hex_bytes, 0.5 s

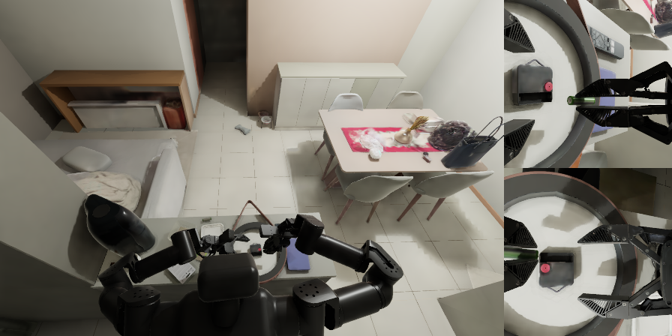R 95 1062 387, -39 92 -6, -14 1 99, 14. L 13 1093 401, 82 56 11, 13 1 -99, 79. Camera 1149, 2 76 65, 100 -2 0

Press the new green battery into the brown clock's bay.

800800800800800800FFF74D7FD8FF7FB8008053E6
